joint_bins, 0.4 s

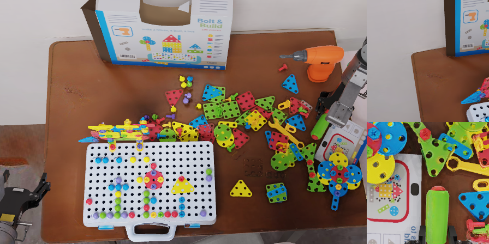R joints 85 60 -128 -60 14 -46 59, 353 -418 23, -20 27 -94, 81 59 0, 27. L joints 18 23 -24 -122 0 43 -49, 430 302 180, 77 -32 -55, -44 -89 -10, 70. Camera 120 67 1089, 31 -12 -94, -36 -93 0

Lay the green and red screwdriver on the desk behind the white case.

132 130 128 125 129 129 132 53 142 133 121 123 124 108 115 255
